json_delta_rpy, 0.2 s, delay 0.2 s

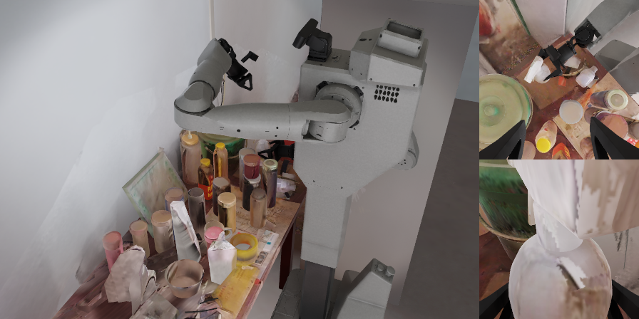R 383 -290 110, 97 -11 -23, -11 -99 0, 71. L 415 -140 508, -36 -42 -83, -75 66 -1, 56. Camera -231 1540 1373, 31 -77 -56, -93 -37 0

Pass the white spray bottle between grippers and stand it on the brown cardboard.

{"right": {"position": {"x": -0.1, "y": 0.8, "z": -5.2}, "rotation": {"roll": 0.0, "pitch": 0.1, "yaw": 0.2}, "grip": 0.62}, "left": {"position": {"x": 0.1, "y": -0.4, "z": 0.9}, "rotation": {"roll": -0.1, "pitch": -0.1, "yaw": 0.0}}}
